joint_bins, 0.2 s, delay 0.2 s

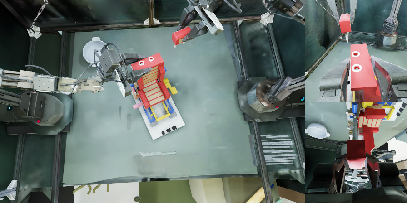R joints -43 -7 2 42 76 -67, 153 -91 320, -29 65 -70, -92 -39 2, 27. L joints -2 -17 40 113 25 -118, 73 29 294, 36 -91 -18, -93 -37 -2, 36. Camera -204 20 861, 26 -1 -97, -6 -100 -1

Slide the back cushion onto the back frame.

128 128 128 128 128 128 0 130 128 129 129 128 128 0
